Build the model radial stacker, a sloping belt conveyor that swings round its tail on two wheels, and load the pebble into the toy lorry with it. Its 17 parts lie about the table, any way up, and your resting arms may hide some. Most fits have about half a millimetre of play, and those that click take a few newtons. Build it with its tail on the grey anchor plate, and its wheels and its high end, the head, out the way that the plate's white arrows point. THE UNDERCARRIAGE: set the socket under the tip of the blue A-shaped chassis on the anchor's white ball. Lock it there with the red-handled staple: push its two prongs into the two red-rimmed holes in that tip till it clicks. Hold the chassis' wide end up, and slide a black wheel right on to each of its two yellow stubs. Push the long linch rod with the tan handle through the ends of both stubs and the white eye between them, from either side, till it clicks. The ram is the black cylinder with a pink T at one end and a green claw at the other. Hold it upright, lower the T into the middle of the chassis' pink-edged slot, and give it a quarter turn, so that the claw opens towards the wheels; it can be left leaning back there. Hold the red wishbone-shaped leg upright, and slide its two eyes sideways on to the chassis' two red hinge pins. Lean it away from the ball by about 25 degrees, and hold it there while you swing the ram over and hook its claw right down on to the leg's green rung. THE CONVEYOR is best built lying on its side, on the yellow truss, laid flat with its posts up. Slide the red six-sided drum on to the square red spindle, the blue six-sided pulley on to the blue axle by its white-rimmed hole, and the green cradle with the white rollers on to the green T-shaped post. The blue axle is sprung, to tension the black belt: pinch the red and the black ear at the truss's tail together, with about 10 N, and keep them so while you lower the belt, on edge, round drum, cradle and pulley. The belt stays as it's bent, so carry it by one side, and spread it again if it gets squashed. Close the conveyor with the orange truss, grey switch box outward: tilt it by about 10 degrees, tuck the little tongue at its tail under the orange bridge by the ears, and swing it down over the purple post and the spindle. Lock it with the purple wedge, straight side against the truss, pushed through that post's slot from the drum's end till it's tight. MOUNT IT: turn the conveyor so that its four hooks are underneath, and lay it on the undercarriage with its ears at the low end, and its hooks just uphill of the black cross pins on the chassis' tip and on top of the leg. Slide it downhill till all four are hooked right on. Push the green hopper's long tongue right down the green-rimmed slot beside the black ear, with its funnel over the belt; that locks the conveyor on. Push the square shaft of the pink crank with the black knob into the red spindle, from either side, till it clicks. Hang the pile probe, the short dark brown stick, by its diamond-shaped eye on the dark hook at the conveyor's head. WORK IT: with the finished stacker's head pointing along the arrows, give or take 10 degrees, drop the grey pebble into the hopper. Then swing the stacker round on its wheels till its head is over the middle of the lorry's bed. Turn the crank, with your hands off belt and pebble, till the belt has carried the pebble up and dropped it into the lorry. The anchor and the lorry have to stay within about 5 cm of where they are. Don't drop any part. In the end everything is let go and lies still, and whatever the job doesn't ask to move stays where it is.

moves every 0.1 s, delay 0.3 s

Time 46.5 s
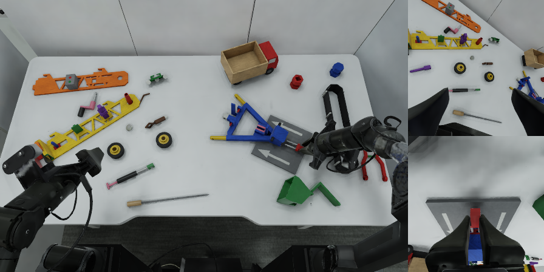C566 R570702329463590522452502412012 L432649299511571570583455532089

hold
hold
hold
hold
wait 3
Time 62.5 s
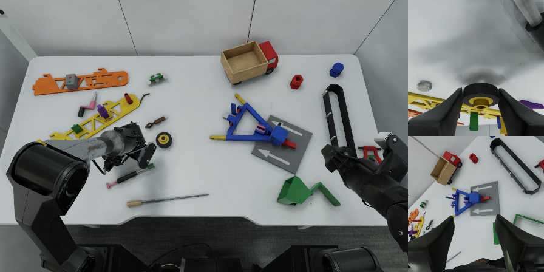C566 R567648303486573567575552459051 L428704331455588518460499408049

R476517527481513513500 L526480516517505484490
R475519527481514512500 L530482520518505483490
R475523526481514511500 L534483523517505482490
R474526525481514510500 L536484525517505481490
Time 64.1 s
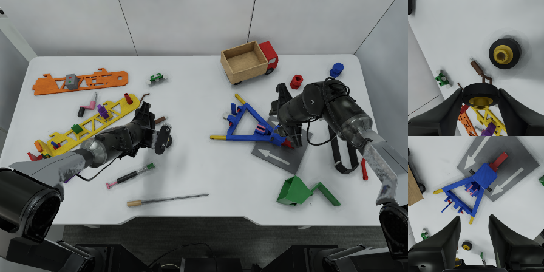C566 R542672335479595523520527406038 L456691346512582556468556424049

R481533503487511501500 L530494517501503483490
R481535500486512500500 L531494515500504483490
R480537499486512499500 L531495513499505483490
R481536498486512499500 L529495511499505484490
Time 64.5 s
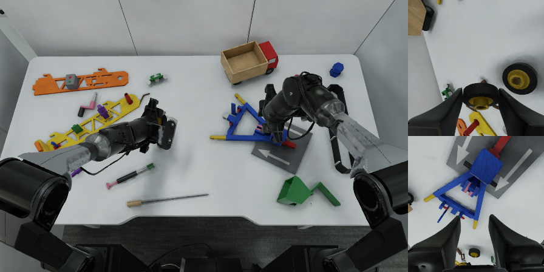C566 R536683339480597513507515401038 L464692349528579555476561425049

R488524496490508499500 L532496509497505481490
R494511494494504499500 L534497509495506479490
R497503494497502500500 L536497506493507478490
R498500494 L535496502492507478490
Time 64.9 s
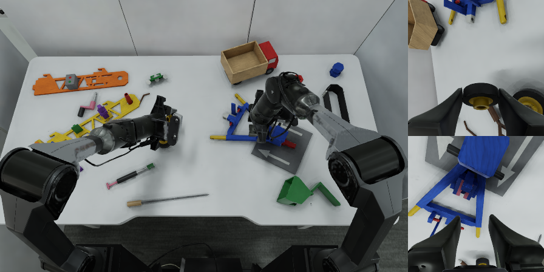C566 R531694341481598504494503400038 L472694351543575551482562424049

R498501494 L533495498491507479490
R498501494 L532494495490508479490
R499501494 L528491492489508480490
R499501495 L524490491490508482490
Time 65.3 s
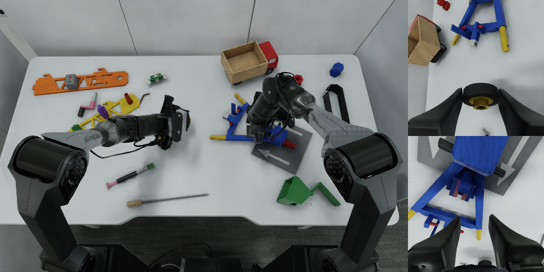C566 R530696341481598502492501400038 L482696351561568540490557418049

R500501496 L519489493492506486490
R501501497 L515488495494505489490
R501500498 L512487496496504491490
L510488497497504493490
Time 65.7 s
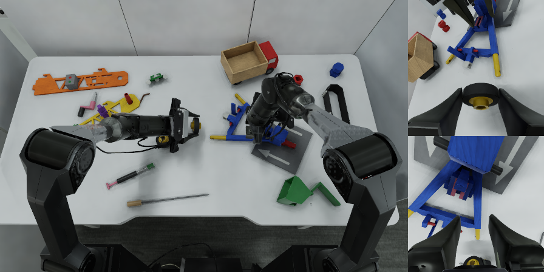C566 R530696341481598501492500400038 L490697347576559526493547412049

L509488498498504493490
L508489499498503494490
L508489499498503494490
L507489499498502494490
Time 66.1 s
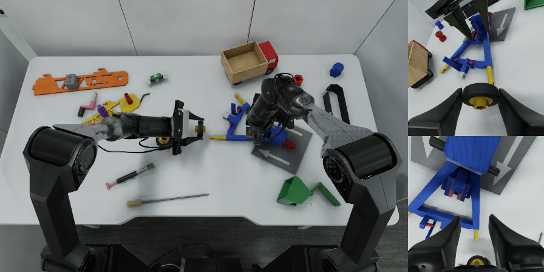C566 R530696340481598500492499400038 L493696344582555518493541409049

L506490501499502495490
L504491504500501496490
L503492505501500497490
L502492506
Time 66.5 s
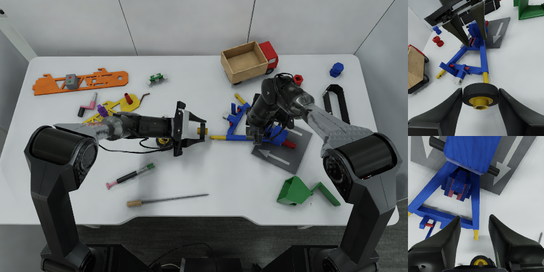C566 R530696340481598500492499400038 L495695342584552514492538408049

L503492506
L503492506
L502493505
L501495504
L501497503
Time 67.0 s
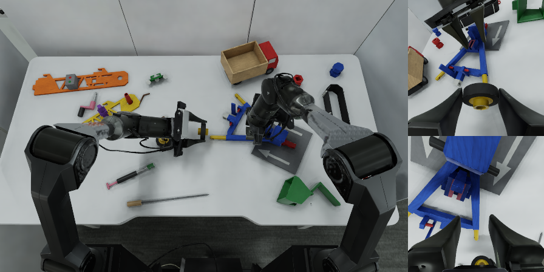C566 R530696340481598500492499400038 L495695341585551513492537408049

L501498502
hold
hold
hold
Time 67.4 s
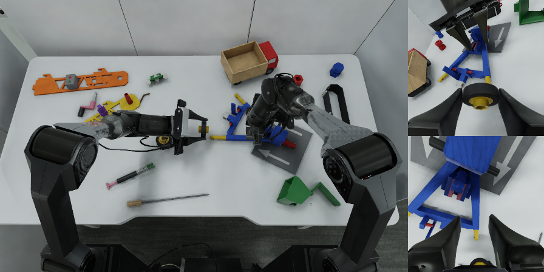C566 R530696340481598500492499400038 L496693342586550513492538408049

hold
R497510500
R496517500
R495517500
R494520501
R495521501
R495521501
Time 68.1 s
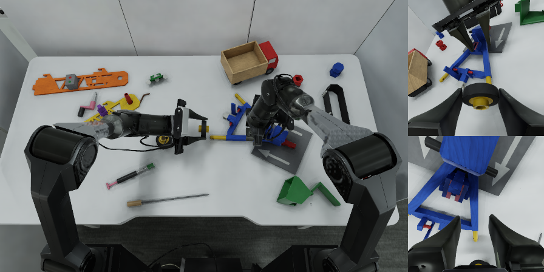C566 R530697339481598500491498400038 L496693343586549514493538408049

R496518500
R496516500
R496515500
R496516500
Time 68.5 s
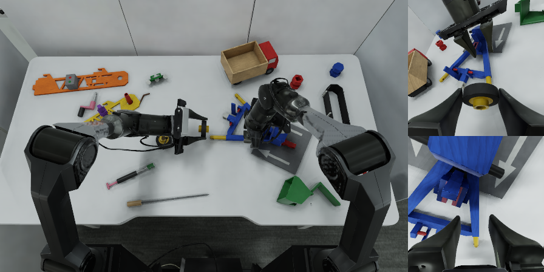C566 R529702340481598500491499400038 L496693343586549514493538408049

R497514500
R497513500
R497512500
R497511500499499500484
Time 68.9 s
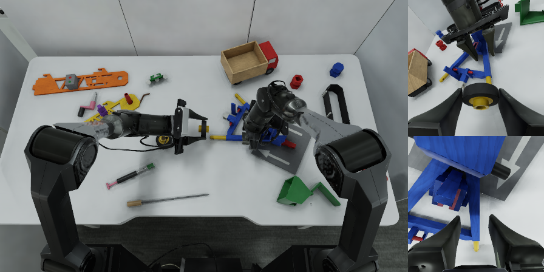C566 R528705340481598500490499400038 L496693343586549514493538408049

R498509500499499500484
R498508500499499499491
R498506501
R498506501
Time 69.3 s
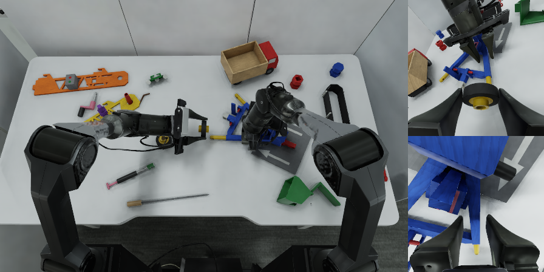C566 R528706340481598500490498400027 L496693343586549514493538408049

R498505501
R499504502500499500478
R499502503501500500478
R499501501501500500487
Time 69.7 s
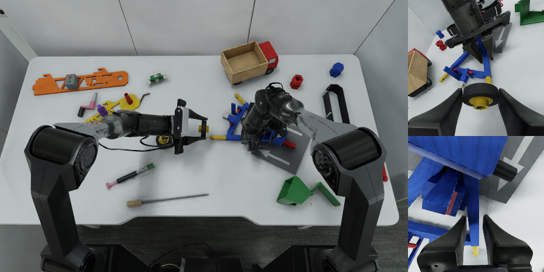C566 R528707339481598499491497400022 L496693343586549514493538408049

R500501501500501500487
R500501500500501500487
hold
hold
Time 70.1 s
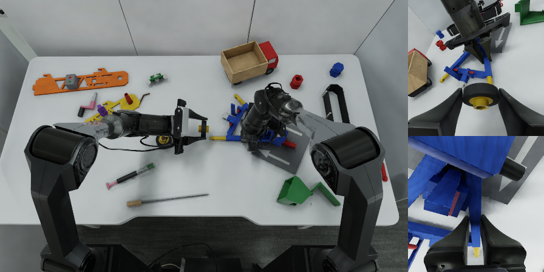C566 R527708339481598500492498400014 L496693343586549514493538408050

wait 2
R499497500501500504490
R499493500503500508490
R499491499504499510490
R498490498504499511490
R499493498503498508490
R499495498502498506490
R499497498501498503490 L493508498
R500498498 L487514497500498500490
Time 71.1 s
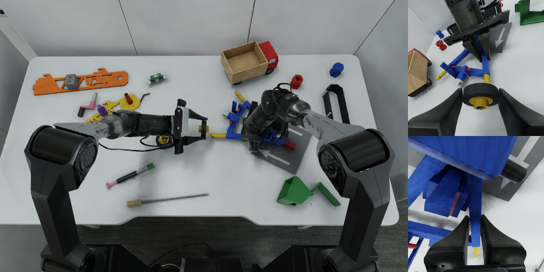C566 R527706340473596504491501400014 L496693343586549514493538408050

R500498498 L485516496
R500498498 L492518496
R500498498 L500516497500501500490
L505514497
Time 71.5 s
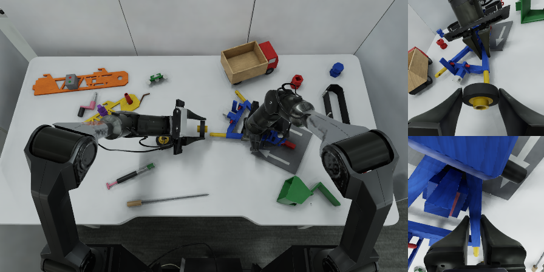C566 R527705340470595504492502400014 L494695343586549515494539408050

L506512498500502500490
L506509499
L507508499500503500490
L507508499500503500490
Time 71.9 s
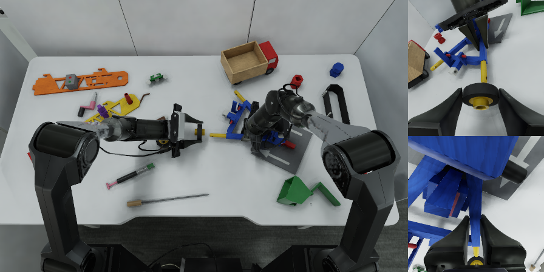C566 R527705339469595504493502400014 L492700343585550516495538408050

L507507499
L505505497
L504503497
L503502497
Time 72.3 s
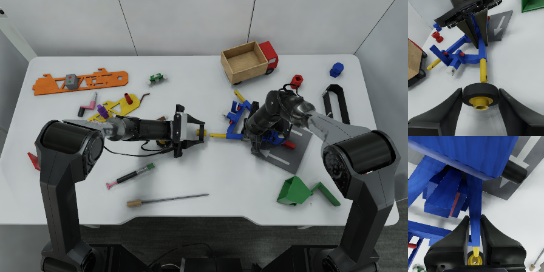C566 R527705339469595504493502400014 L494702344585550515494538408050

L503501498
L502501497
L502501497
L502501498
L501501498
hold
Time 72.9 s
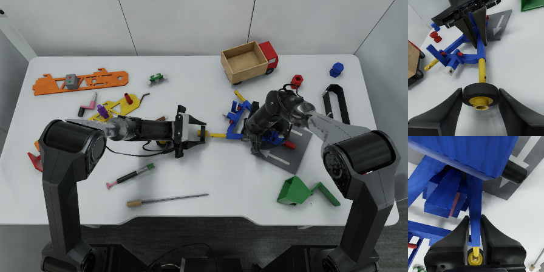C566 R527705339469595504493502400014 L495703343586550514493538408050

hold
hold
L500501499500501499490
L500502499500501497490
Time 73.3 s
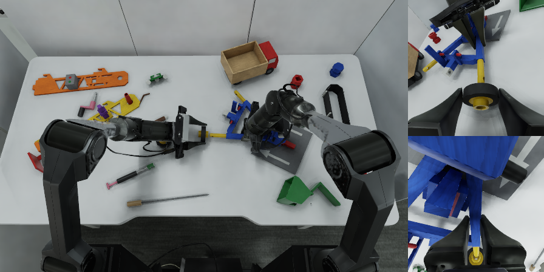C566 R527705339469595504493502400014 L495703343586550513492538408050

L500502500
hold
L499499502
L499499503
L499499503
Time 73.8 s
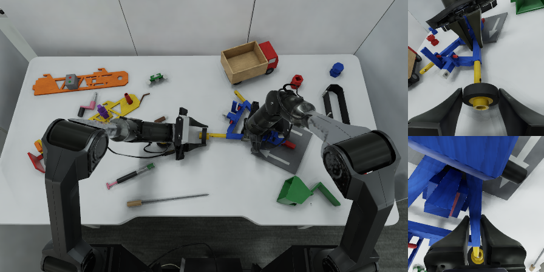C566 R527705339469595504493502400014 L496704342587548511491538408050

L499499502
L499500502
L498500501
hold
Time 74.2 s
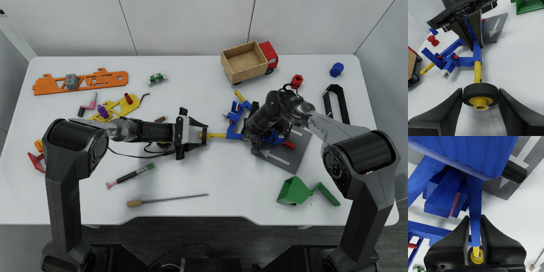C566 R527705339469595504493502400014 L496704342587547511491538408050

hold
hold
hold
hold
L500500501
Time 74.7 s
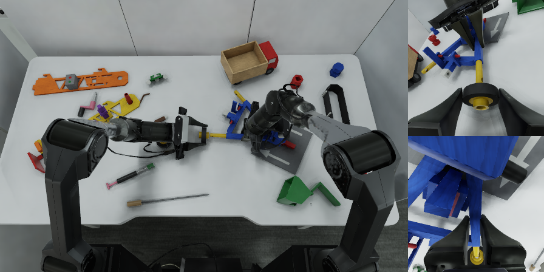C566 R527705339469595504493502400014 L496704342587547512492538408050

L500500502500499500490
hold
L501500501
L504501500
L507501500
L509501500
L510501500
L507502499
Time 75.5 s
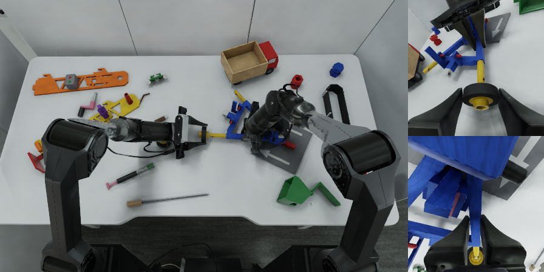C566 R527705339469595504493502400014 L496704343587547513493538408050

L505502500
L503501500
L503501500
L503501500
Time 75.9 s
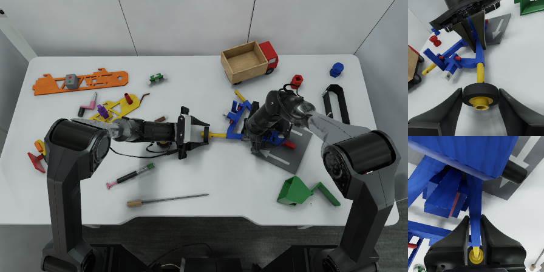C566 R527705340469595505493502400014 L497704343588547513493538408050

L503501500
hold
hold
hold
hold
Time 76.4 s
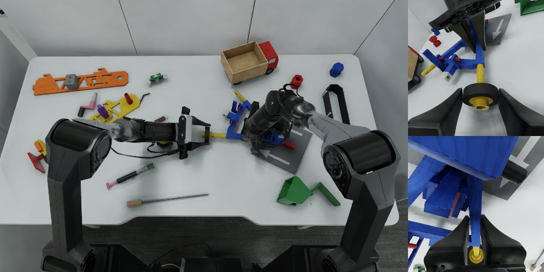C566 R527705340469595505493502400014 L498704343587547513493539408050

hold
L505500500500500500508
L510500500
L515500499
L516501499
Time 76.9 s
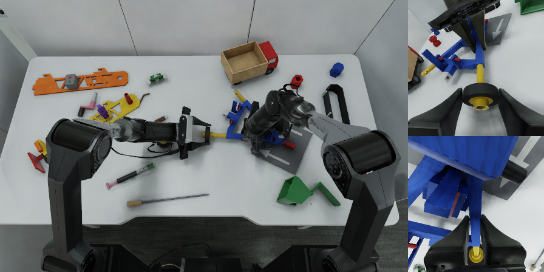C566 R527705340469595505493502400014 L499704343587547513493539408050

L511501499
L510501500
L509501500
L510501499
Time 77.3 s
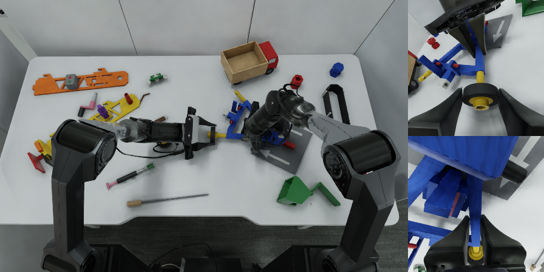C566 R527705340469595505492502400014 L503704343587547513492539408050

L506501499
L506501500
L506501500
L508500499
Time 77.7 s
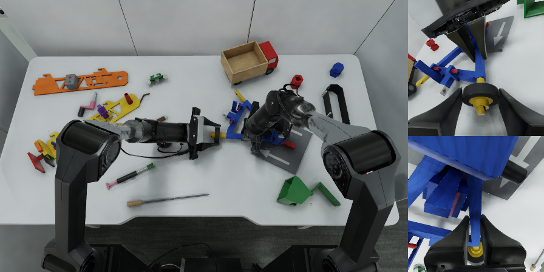C566 R527705340469595505492502400014 L506704342587547513493539408050

L508501499
L505501500
L502501500
hold
